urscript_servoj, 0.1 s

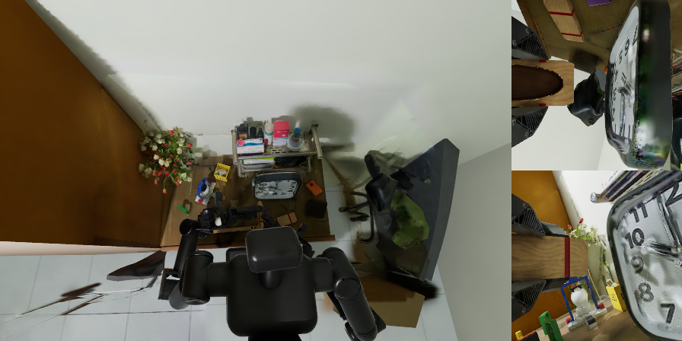R joints 49 -23 13 -128 -107 28 13, 225 6 197, 66 75 2, -26 25 -93, 54. L joints 16 28 -1 -116 143 61 43, 260 16 190, 15 -94 -29, 26 -25 93, 54. Camera 72 40 1344, 33 -1 -94, -4 -100 0
servoj([0.8476, -0.4026, 0.2192, -2.2423, -1.8665, 0.4831, 0.2327]) # right
rq_move(122) # right
servoj([0.2778, 0.4849, -0.0118, -2.0218, 2.4876, 1.0681, 0.7505]) # left
rq_move(122) # left

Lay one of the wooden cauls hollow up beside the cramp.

rq_move(209) # right
servoj([0.2779, 0.4845, -0.0115, -2.0211, 2.4871, 1.0689, 0.7497]) # left
rq_move(224) # left
